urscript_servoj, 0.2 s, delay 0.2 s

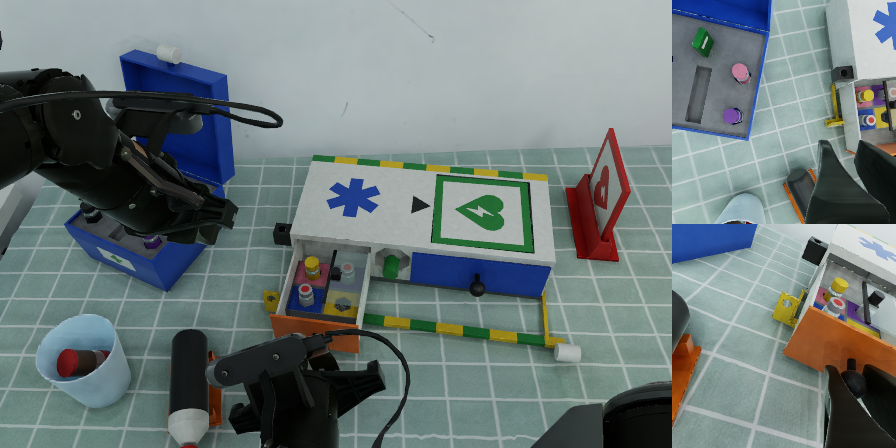R joints 75 129 -73 -82 59 111, 294 70 41, 89 -1 -45, 15 -94 30, 18. L joints -13 94 -69 -10 47 6, 369 176 152, 36 -22 -91, -31 -94 10, 22. Camera 10 22 557, 66 3 -75, 0 -100 -4
servoj([1.3156, 2.2553, -1.2698, -1.4353, 1.0250, 1.9365]) # right
rq_move(209) # right
servoj([-0.2299, 1.6490, -1.2127, -0.1684, 0.8285, 0.1002]) # left
rq_move(199) # left

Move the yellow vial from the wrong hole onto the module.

servoj([1.3547, 2.2479, -1.2670, -1.3911, 1.0416, 1.9237]) # right
rq_move(255) # right
rq_move(200) # left
